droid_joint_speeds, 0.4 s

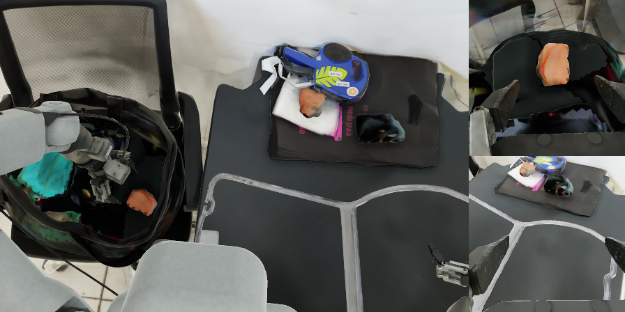R joints -131 51 109 121 49 -34 -55, 299 -437 223, 73 33 -60, 41 -91 -1, 100. L joints 126 42 -52 -94 -40 -11 40, 407 262 -11, -5 -33 -94, -95 30 -5, 81. Camera -70 -55 1390, 39 5 -92, 12 -99 0

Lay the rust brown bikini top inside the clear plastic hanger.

[0.00, 0.00, 0.00, 0.00, 0.00, 0.00, 0.00, 0.00, 0.07, 0.03, -0.01, 0.02, 0.01, 0.00, -0.05, 0.20]
